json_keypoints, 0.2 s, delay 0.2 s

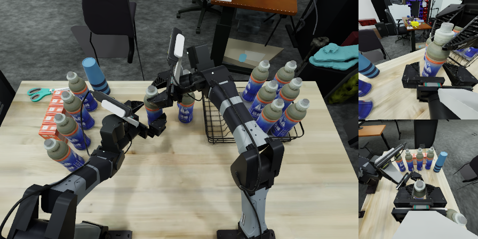R 432 80 281, 8 89 -45, 100 -9 0, 38. L 430 84 186, 82 -52 -23, -53 -85 1, 88. Camera -2 -5 848, 50 -2 -86, -1 -100 1
{"right": {"points": [422.5, -26.7, 334.4, 402.7, 82.9, 281.0, 460.7, 77.8, 280.8]}, "left": {"points": [331.2, 146.0, 213.1, 401.4, 38.1, 186.3, 458.6, 129.2, 185.3]}}

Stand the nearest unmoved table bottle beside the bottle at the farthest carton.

{"right": {"points": [422.4, -26.7, 334.4, 421.7, 81.2, 281.0, 441.6, 79.5, 280.9]}, "left": {"points": [334.7, 139.0, 217.9, 407.8, 36.6, 192.3, 457.5, 112.9, 191.1]}}
